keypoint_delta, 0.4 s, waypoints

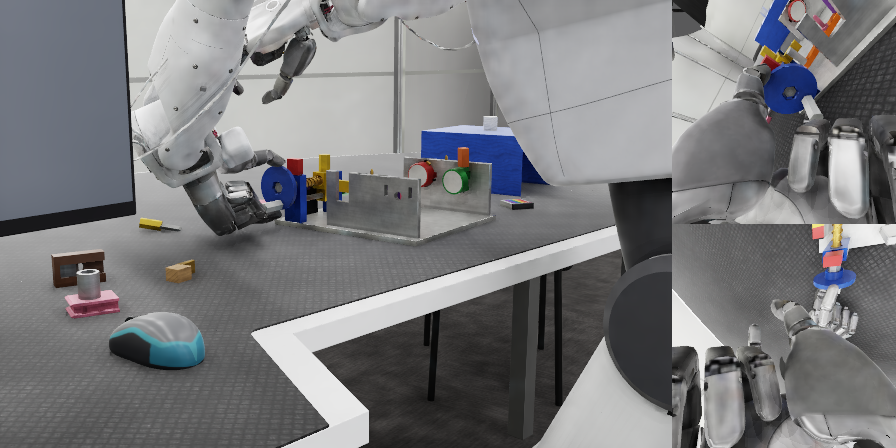R -124 51 1240, -29 82 49, 94 34 -2, 30, tips -52 -77 196, -49 -115 196, -28 -79 94, -8 -80 88, 11 -86 81. L -84 185 1184, 84 3 54, -7 100 6, 62, tips -57 64 193, -58 142 194, -26 85 90, -5 87 85, 13 92 75. Camera 251, 0 20 98, 100 0 0

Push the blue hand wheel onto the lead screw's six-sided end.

R500500500496498500504501500t500500500i500500500m500500500 L504501505501486500499512501t500500500i500501500
